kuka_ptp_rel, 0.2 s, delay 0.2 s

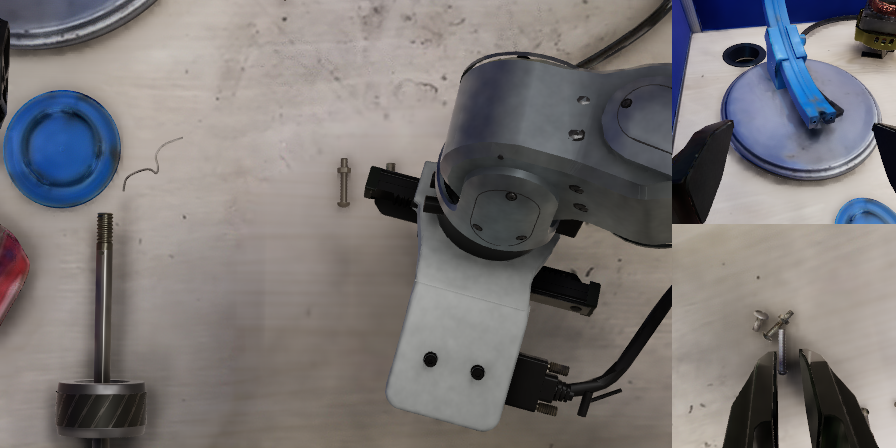R joints -78 -36 84 5 -4 -18 72, 172 -35 18, -37 8 -93, 24 97 -1, 11. L joints -3 8 32 -31 -1 37 -43, 286 224 92, 93 -21 -31, -22 -98 2, 82. Camera 172 -2 694, 5 4 -100, 5 -100 -4

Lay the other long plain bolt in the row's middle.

R: PTP_REL {A1 0.19, A2 -0.44, A3 -0.03, A4 -0.54, A5 -0.28, A6 0.08, A7 -0.49}
R: GRIP(0.0)
